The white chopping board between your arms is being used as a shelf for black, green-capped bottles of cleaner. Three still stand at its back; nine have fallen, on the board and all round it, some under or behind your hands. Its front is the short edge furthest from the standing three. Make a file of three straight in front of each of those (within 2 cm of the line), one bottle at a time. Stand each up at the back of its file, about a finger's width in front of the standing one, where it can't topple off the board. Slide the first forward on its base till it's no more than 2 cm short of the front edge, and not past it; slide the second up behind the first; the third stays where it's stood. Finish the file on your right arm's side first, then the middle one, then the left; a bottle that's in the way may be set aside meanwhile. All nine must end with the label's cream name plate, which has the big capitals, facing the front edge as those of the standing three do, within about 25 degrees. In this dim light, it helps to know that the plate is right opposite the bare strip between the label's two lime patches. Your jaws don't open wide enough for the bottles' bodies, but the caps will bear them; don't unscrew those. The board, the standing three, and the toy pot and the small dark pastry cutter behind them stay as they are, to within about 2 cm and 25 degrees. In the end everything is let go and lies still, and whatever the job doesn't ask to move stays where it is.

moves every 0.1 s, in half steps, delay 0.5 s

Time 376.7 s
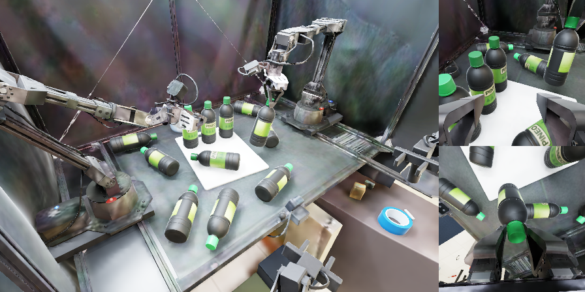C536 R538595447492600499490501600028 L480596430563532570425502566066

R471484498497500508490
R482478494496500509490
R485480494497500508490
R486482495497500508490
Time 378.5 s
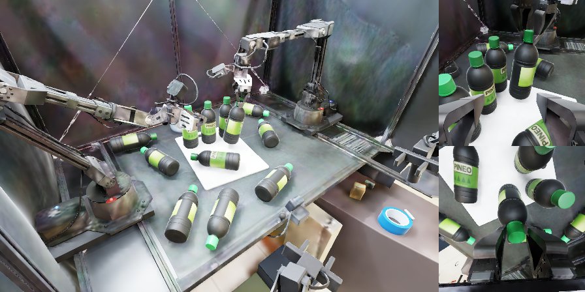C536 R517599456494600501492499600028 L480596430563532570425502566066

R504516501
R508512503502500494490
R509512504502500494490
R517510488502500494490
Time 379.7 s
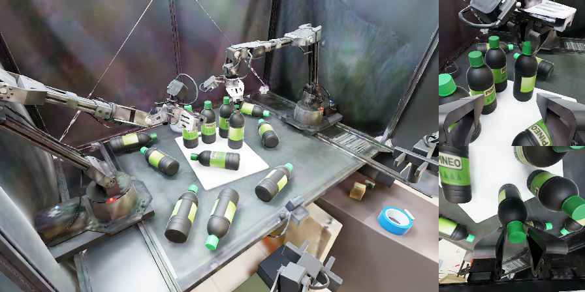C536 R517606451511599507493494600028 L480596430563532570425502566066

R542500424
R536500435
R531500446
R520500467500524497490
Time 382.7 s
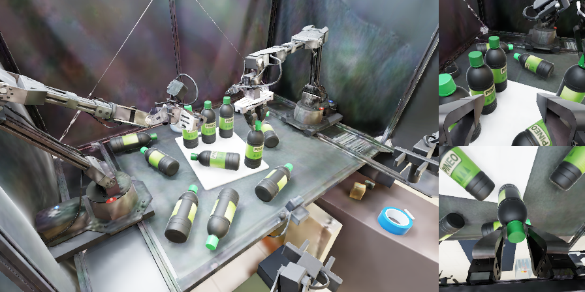C536 R531605424512599493576495565042 L480596430563532570425502566066

R496486502
R493466502
R498440516501502498500
R500426533501506498500
R510442570501512498507
R520458597501518498507
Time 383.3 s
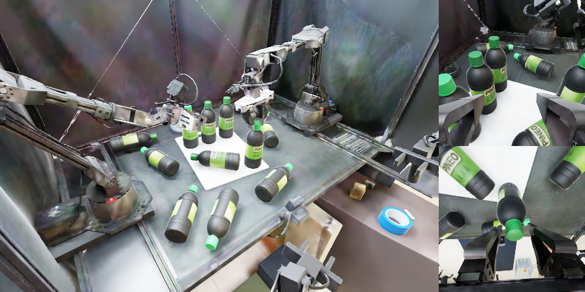C536 R531605425512599493576495565044 L480596430563532570425502566066

R528494626501524496509
R535522641502528494506
R536542642500532497500
R539554639500534500500
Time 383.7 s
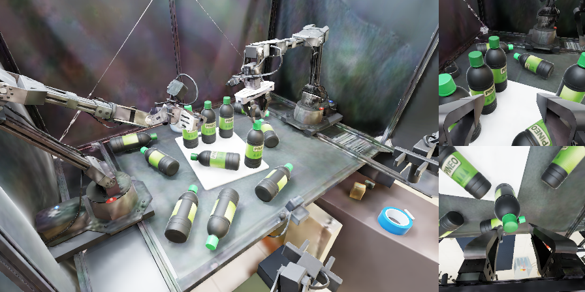C536 R532597429514599495577493564046 L480596430563532570425502566066

R537564635499536504500
R536572632498536506500
R536582629498538509500
R536590626500540507500
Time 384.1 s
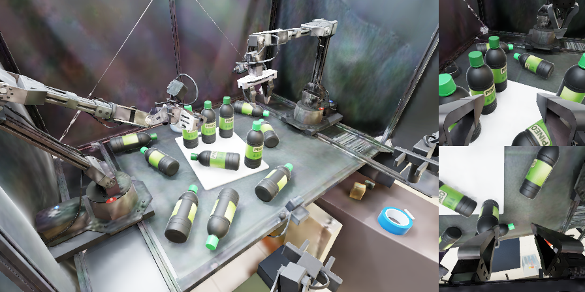C536 R537596451515599493585491551055 L480596430563532570425502566066

R532600611500534507500
R530606597501528506500
R520590560500518503500
R514572531500510500500
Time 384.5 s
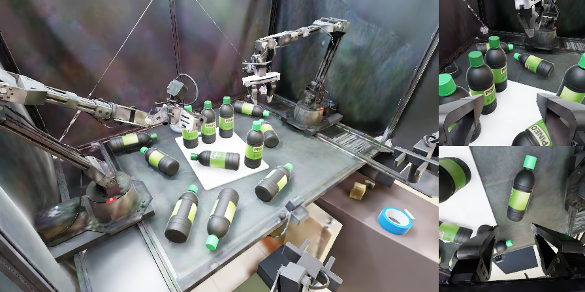C536 R544608478508599489596495529055 L480596430563532570425502566066

R508544509
R506528502
R504516501
R503514500
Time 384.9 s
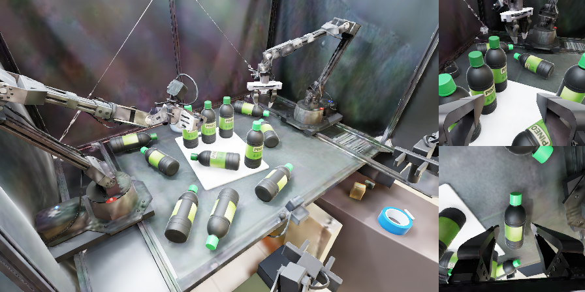C536 R549624496500599488599501510055 L480596430563532570425502566066

R503512500
R504512498500500493500
R504510498
R503504500
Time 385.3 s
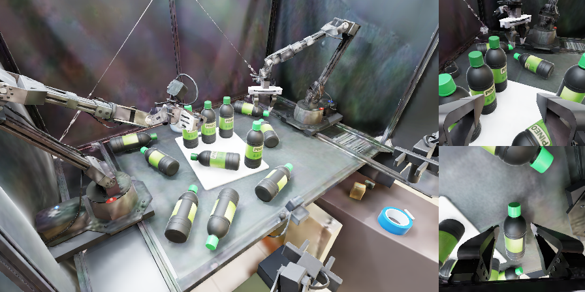C536 R550628497498599488600503509055 L480596430563532570425502566066

hold
hold
hold
R498534496
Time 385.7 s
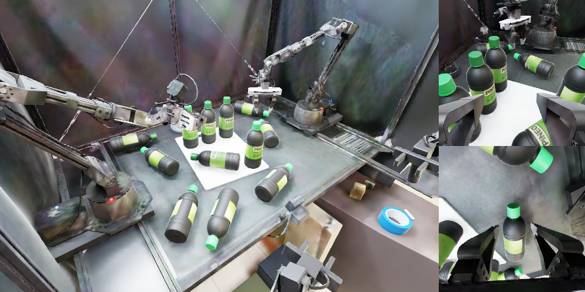C536 R550629497500599488600501509055 L480596430563532570425502566066

R496566492500498500500
R498578489500498500495
R500574487500496503495
R502546491
R503520492
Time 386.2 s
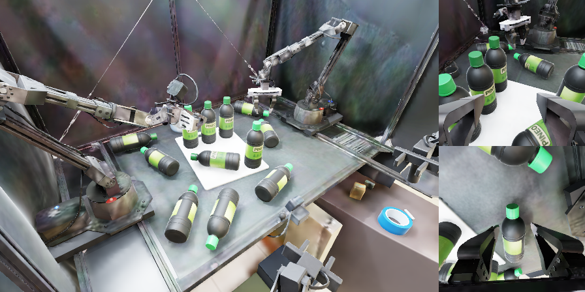C536 R550631497502599488600499509055 L480596430563532570425502566066

R504506495
R504502495
R502502497500498500492
R504502495498498499492
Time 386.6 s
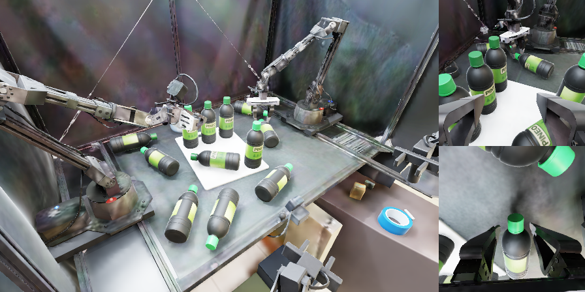C536 R549642496501599489600500509052 L480596430563532570425502566066

R501502496500498500495
hold
hold
hold
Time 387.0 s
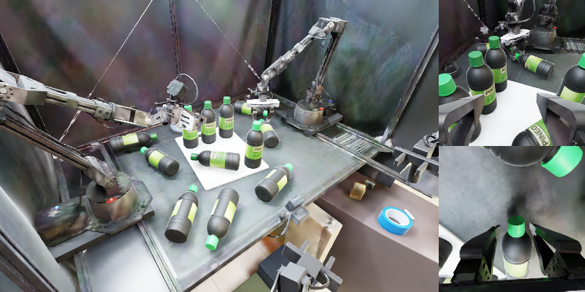C536 R550644496501599489600500509048 L480596430563532570425502566066

R502500501500502500460
R500500500500500500460
R499500502500502500470
R499498502500500500472
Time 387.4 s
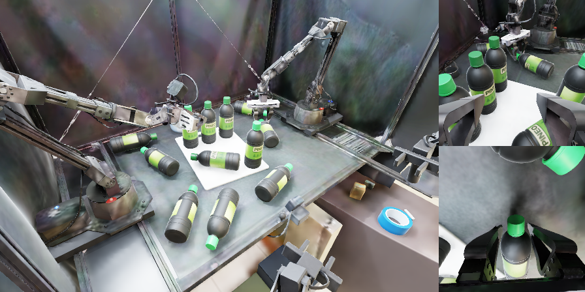C536 R550644495501599488599500510044 L480596430563532570425502566066

R499500502500500500472
R500500500500500500472
R499478504498500499490
R500458507496500499490
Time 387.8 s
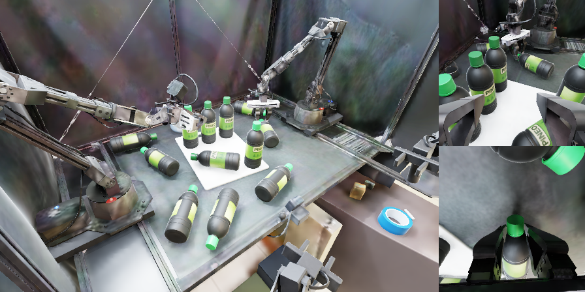C536 R550644495501599488599500510029 L480596430563532570425502566066

R494412515492500501490
R486376519488500503490
R485360506485502504490
R487360490482502504490
R491382451482500504490
R497406420484500505490
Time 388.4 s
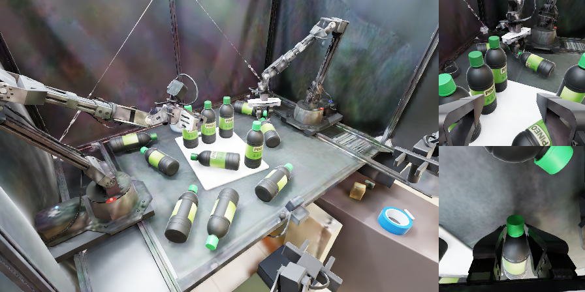C536 R552639496504599486599497511029 L480596430563532570425502566066

R501432396485498504490
R500450386485498506490
R500452403488498506490
R500448423491496506490
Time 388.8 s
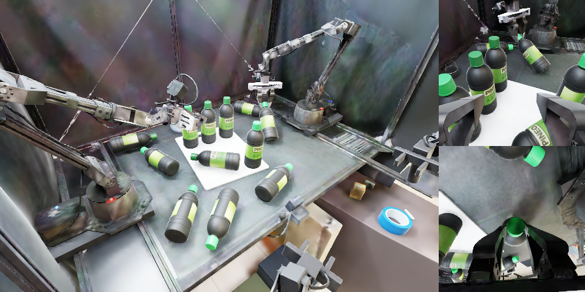C536 R551620496505598479599497510029 L480596430563532570425502566066

R487436450500478510490
R477424468507460518490
R461434476518430523490
R451450479522410527490
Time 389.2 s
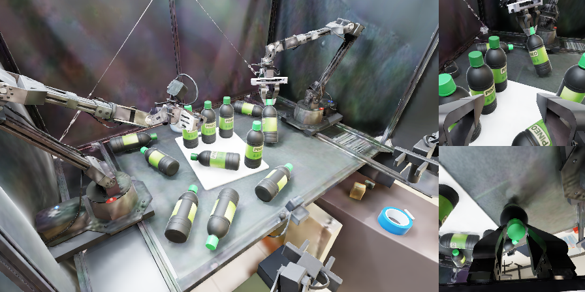C536 R553611480505596472600497509029 L480596430563532570425502566066

R444466475522400524490
R438472473519398522490
R434478471514398521490
R430482470511396518490
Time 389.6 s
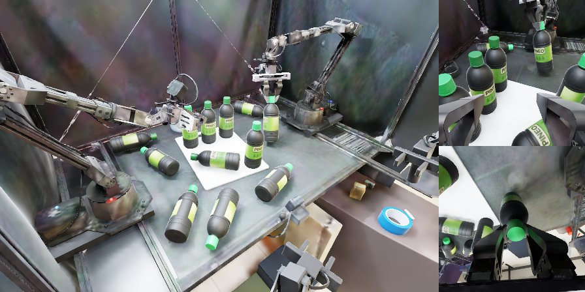C536 R551601472505597478595502531029 L480596430563532570425502566066

R427486468506396515490
R425488467504398511490
R425488467503400510490
R425488467498402509490
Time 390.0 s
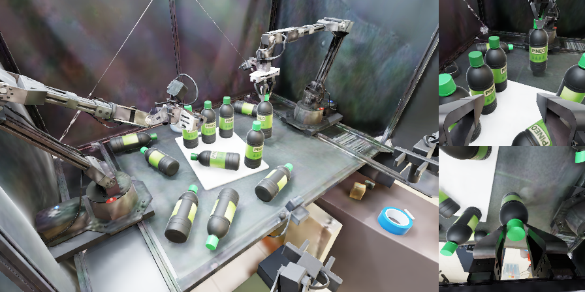C536 R542599469504600494556503583029 L480596430563532570425502566066

R440486470496422509490
R451484479496444509490
R469478484497470508490
R480476490497488508490
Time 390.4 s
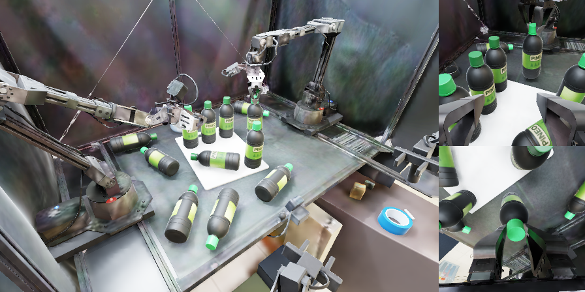C536 R532600465502600500501500600029 L480596430563532570425502566066

R488476493495498506490
R490474493494498508490
R490474493494498508490
R490474493494498508490
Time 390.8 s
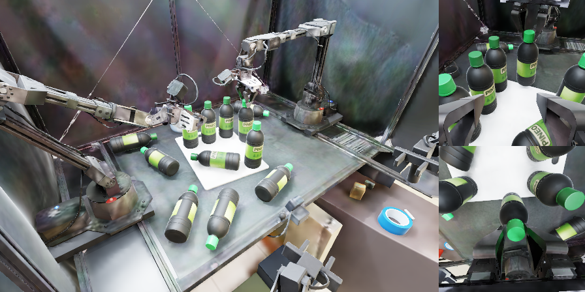C536 R523602461502600501457500590029 L480596430563532570425502566066

R494478495495500506490
R495482496496500505490
R498486499
R500488500
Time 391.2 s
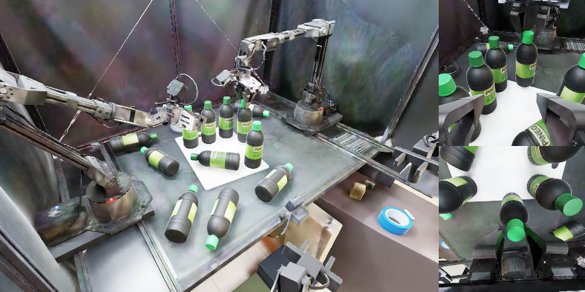C536 R522602461502600501455500589029 L480596430563532570425502566066

R499492502
hold
hold
hold
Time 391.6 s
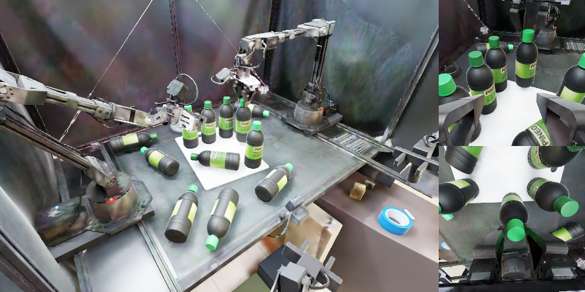C536 R521600460500600500454500589028 L480596430563532570425502566066

R486506495499490504490
R471510488498478509490
R461524486498476509490
R458542483499476504490
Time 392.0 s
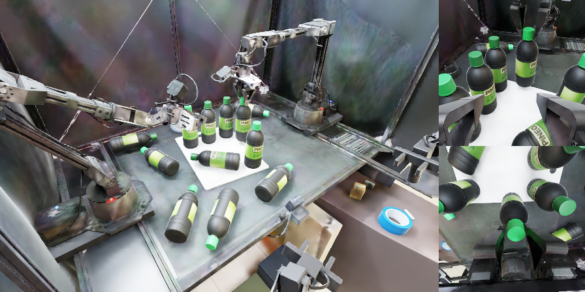C536 R521599460499600499454500589028 L480596430563532570425502566066

R468550489503484500490
R485546496502494497490
R493534500
R498528503
R502528504504500495490
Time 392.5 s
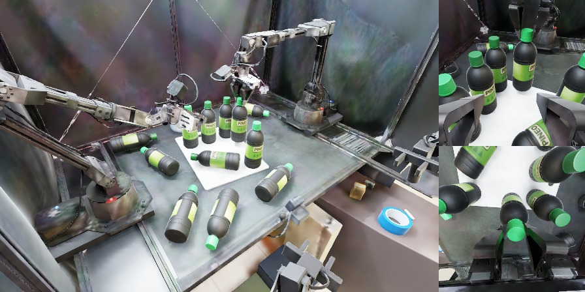C536 R516600458493600496441499581028 L480596430563532570425502566066

R504526505504500495490
R509522494504502495490
R517522480505500494490
R526518462504500495490
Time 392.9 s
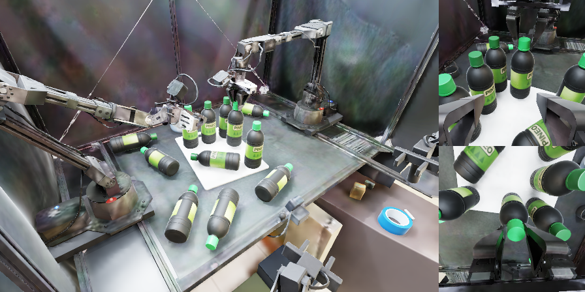C536 R514603457492600496439499579028 L480596430563532570425502566066

R535518444502498494490
R539512431
R539512431
R530508443
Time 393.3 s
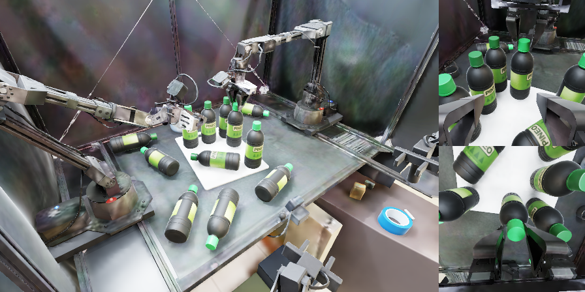C536 R514604456492600496440498580028 L480596430563532570425502566066

R524506451
R512504471
R504506485
R500506493
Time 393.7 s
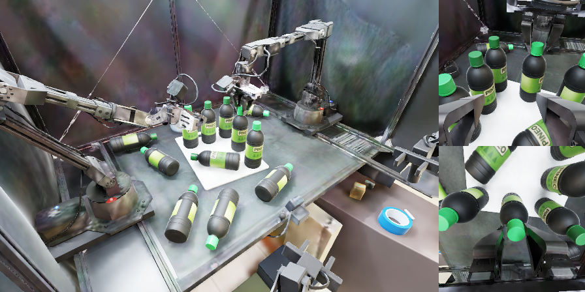C536 R519605448494600497439499580028 L480596430563532570425502566066

R499506494
R499506494
R499506494
R501504496
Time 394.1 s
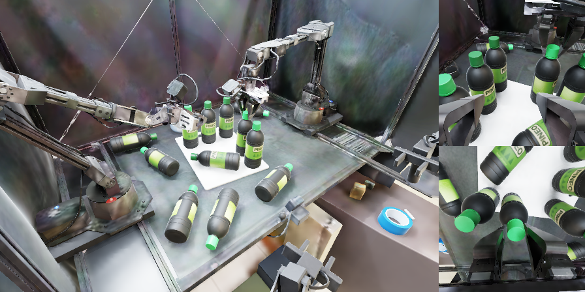C536 R523605442494600496439500579028 L480596430563532570425502566066

R502502497
R502502497
hold
hold
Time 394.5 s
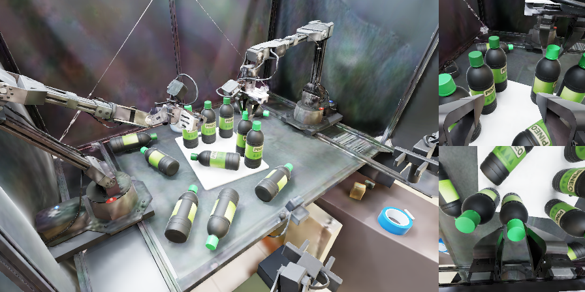C536 R523605441495600497439500579028 L480596430563532570425502566066

hold
R498500499500500500518
R500502500500502500518
R500500500500500500515
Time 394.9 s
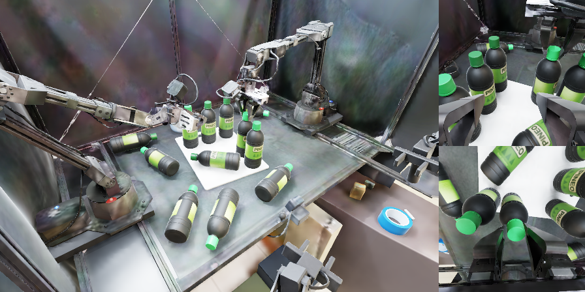C536 R523606441495600497439499579028 L480596430563532570425502566066

R502504501
hold
R503504502
R502504501
R503484502
R505464504
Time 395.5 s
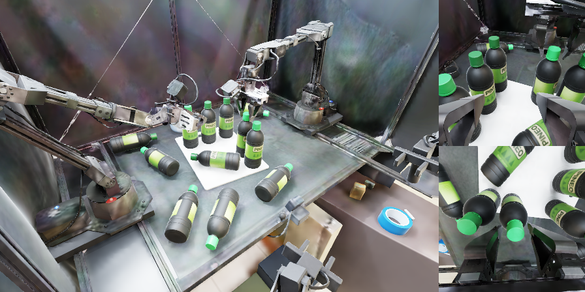C536 R522605441494600496439499580044 L480596430563532570425502566066

R511438516502506501500
R518422529502510501500
R533434562500522503507
R548456593503532502508
R561490623505542504509
R567516637506548502506
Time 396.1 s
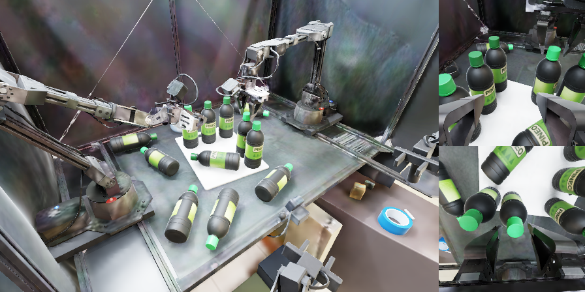C536 R523602441496600498440499580044 L480596430563532570425502566066

R570536640504550505500
R572548638502552507500
R570558634500552510500
R568564633500554513500
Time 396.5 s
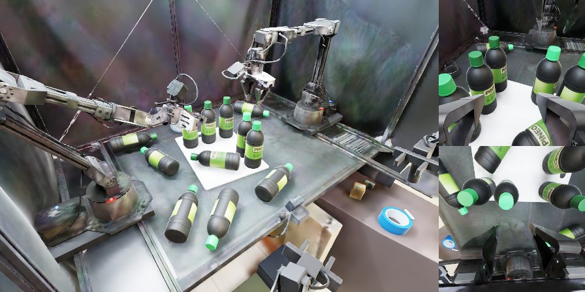C536 R530593451494600500451498587052 L480596430563532570425502566066

R565572631498556516500
R564576628498556519500
R558586626500558520500
R555592623500558520500
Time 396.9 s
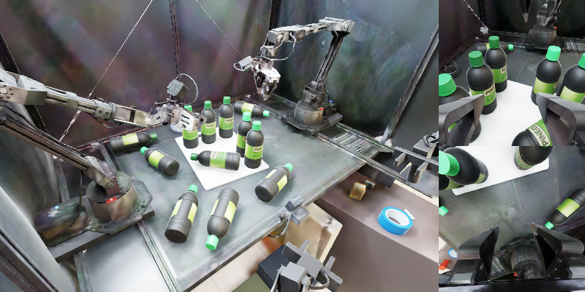C536 R542597475490599503479495598056 L480596430563532570425502566066

R547598615501550516500
R538602606502544514500
R525590571501528506500
R512574541499516502500
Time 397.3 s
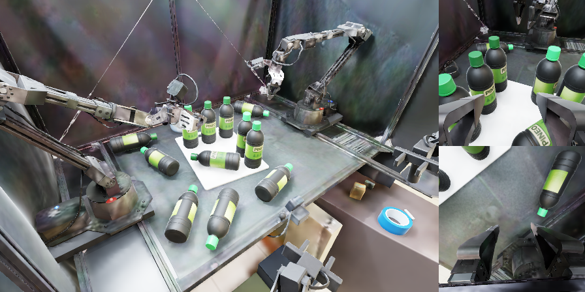C536 R555609499477597506517498598056 L480596430563532570425502566066

R506548515500506497500
R510530507499504494500
R509518502498502493500
R510518500498502493500
